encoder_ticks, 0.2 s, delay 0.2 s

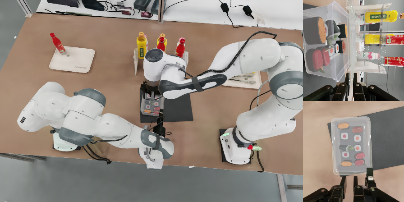R joints 5 12 71 -119 -13 122 86, 157 10 245, 0 -1 -100, -5 -100 1, 18. L joints -112 46 6 -107 73 97 117, 118 -50 96, 98 -6 -17, 17 0 99, 8. Camera -303 -1 1181, 41 2 -91, 7 -100 2
2105,2186,2852,692,1899,3439,3030,18,777,2575,2118,830,2875,3149,3380,8

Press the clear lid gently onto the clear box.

2105,2186,2852,692,1899,3439,3030,18,775,2573,2117,823,2876,3148,3379,0
